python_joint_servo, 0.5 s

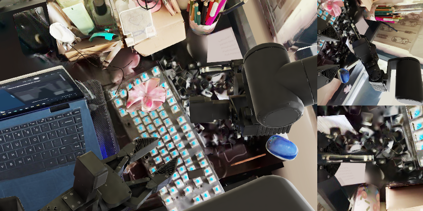R joints -67 -47 106 -123 -76 70 -57, 366 -207 29, 56 -13 -82, 80 -17 57, 17. L joints -89 73 -143 -144 61 -5 11, 222 10 190, 28 -85 -45, -86 -43 28, 48. Camera 160 40 1065, 17 -5 -98, -31 -95 0
right.servo_j([-1.163, -0.824, 1.846, -2.148, -1.331, 1.228, -0.990])
right.gripper.move(0.017)
left.servo_j([-1.553, 1.266, -2.501, -2.513, 1.064, -0.091, 0.198])
left.gripper.move(0.048)

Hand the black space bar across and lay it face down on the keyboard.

right.servo_j([-1.253, -0.836, 1.856, -2.163, -1.356, 1.240, -0.866])
right.gripper.move(0.016)
left.servo_j([-1.308, 1.129, -2.377, -1.964, 0.808, -0.752, -0.250])
left.gripper.move(0.049)
